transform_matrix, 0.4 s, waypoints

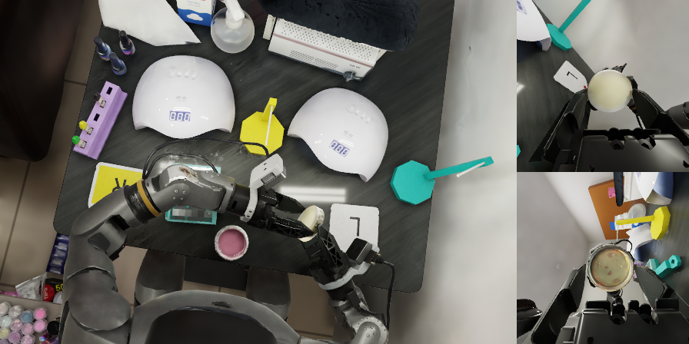R 177 -139 127, 76 60 23, 10 25 -96, 68. L 188 -123 131, -12 -98 -14, -56 -5 83, 63. Camera 146 30 859, 15 -9 -99, 17 -98 11
right matrix: 0.641 0.101 0.761 0.177 -0.757 0.248 0.604 -0.139 -0.128 -0.964 0.235 0.127; gripper: 0.068
left matrix: 0.822 -0.558 -0.117 0.188 -0.174 -0.050 -0.983 -0.123 0.543 0.828 -0.138 0.131; gripper: 0.063

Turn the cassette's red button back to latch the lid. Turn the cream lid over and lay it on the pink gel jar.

right matrix: 0.641 0.100 0.761 0.164 -0.757 0.247 0.605 -0.150 -0.128 -0.964 0.234 0.122; gripper: 0.080
left matrix: 0.822 -0.557 -0.118 0.187 -0.176 -0.051 -0.983 -0.123 0.541 0.829 -0.140 0.131; gripper: 0.058
